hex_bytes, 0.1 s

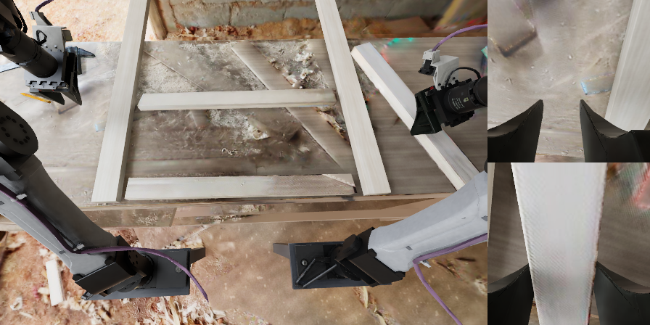R 473 491 274, -11 96 27, 91 -1 41, 53. L -439 484 340, -10 97 20, 99 9 4, 38. Camera 566, 2 94 33, 100 -2 0

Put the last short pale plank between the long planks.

83E79881481480E7ACDA38008008008008008008EC
